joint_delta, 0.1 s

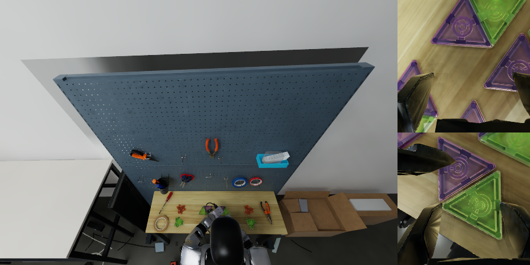R joints -9 -13 25 -3 6 53 4, 200 -67 17, 40 31 -86, 52 -85 -7, 59. L joints -33 9 -38 29 -3 37 -11, 264 5 21, 38 -34 -86, -79 -60 -11, 81. Camera -51 79 1237, 69 5 -73, 3 -100 -4

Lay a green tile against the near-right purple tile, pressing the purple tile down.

R488511501520498497494490 L500500500500500500500501
